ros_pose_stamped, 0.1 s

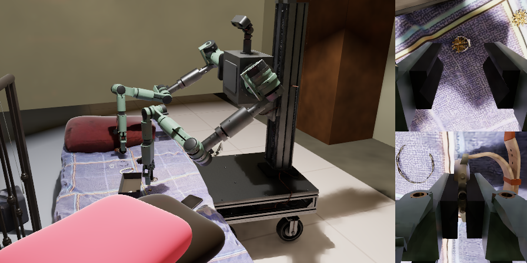R 689 -208 88, 3 16 -99, 13 -98 -16, 5. L 572 176 70, 0 -1 -100, -34 -94 0, 33. Base. Camera 659 1677 858, -20 -92 -34, -98 21 0
right_pose: {position: {x: 0.6894, y: -0.2081, z: 0.0878}, orientation: {x: -0.994, y: -0.066, z: -0.022, w: 0.080}}
right_gripper: {position: 0.0048}
left_pose: {position: {x: 0.5720, y: 0.1759, z: 0.0700}, orientation: {x: 0.985, y: -0.174, z: 0.002, w: 0.003}}
left_gripper: {position: 0.0328}
base: {forward: 0.0000, left: 0.0000, turn_left: 0.000}

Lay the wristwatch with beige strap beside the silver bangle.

right_pose: {position: {x: 0.6895, y: -0.2080, z: 0.0879}, orientation: {x: -0.994, y: -0.065, z: -0.023, w: 0.080}}
right_gripper: {position: 0.0000}
left_pose: {position: {x: 0.5726, y: 0.1781, z: 0.0654}, orientation: {x: 0.985, y: -0.172, z: -0.001, w: -0.001}}
